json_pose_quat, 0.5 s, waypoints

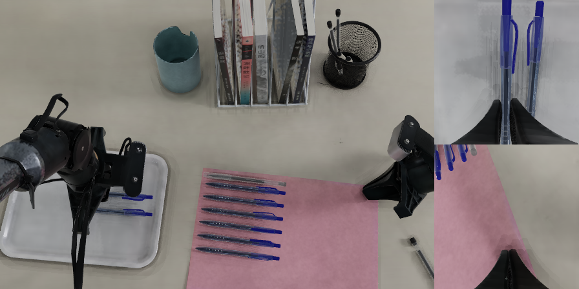R 288 -240 14, -5 70 -72, 80 -40 -45, 0. L 277 206 34, 4 -1 -100, -100 7 -4, 7. Camera 3 -4 853, 40 2 -92, 1 -100 -2
{"right": {"position": [0.288, -0.240, 0.014], "rotation": [0.346, -0.824, -0.423, -0.147], "gripper": 0.000}, "left": {"position": [0.277, 0.206, 0.034], "rotation": [0.008, -0.683, 0.730, -0.017], "gripper": 0.007}}

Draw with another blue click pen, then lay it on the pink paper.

{"right": {"position": [0.287, -0.243, 0.011], "rotation": [0.336, -0.828, -0.426, -0.141]}, "left": {"position": [0.285, 0.134, 0.057], "rotation": [0.064, -0.678, 0.716, -0.151], "gripper": 0.000}}
